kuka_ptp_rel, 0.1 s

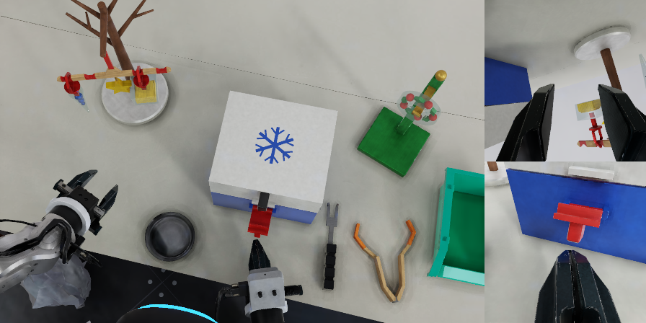R joints 3 -36 50 -31 17 2 -39, 222 -49 53, 93 29 -22, 30 -95 0, 0. L joints -114 111 -128 -41 99 -14 -17, 269 201 112, 75 -15 -65, 39 89 24, 35. Camera 74 -52 946, 30 6 -95, 18 -98 0

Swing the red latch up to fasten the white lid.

R: PTP_REL {A1 0.04, A2 -0.03, A3 0.06, A4 -0.20, A5 -0.03, A6 0.16, A7 -0.11}
R: GRIP(0.5)
